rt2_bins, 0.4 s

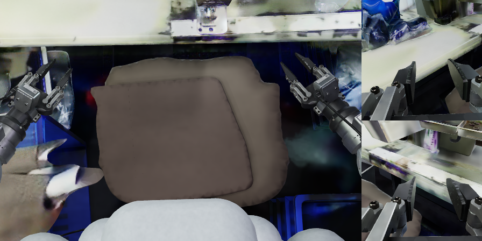R 429 -257 90, 82 48 -32, 53 -84 8, 39. L 422 264 92, 83 -46 -33, -51 -86 -8, 38. Camera 96 -2 1065, 20 0 -98, -2 -100 0

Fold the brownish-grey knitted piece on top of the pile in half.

0 129 156 104 121 131 153 158 129 105 104 134 133 107 160
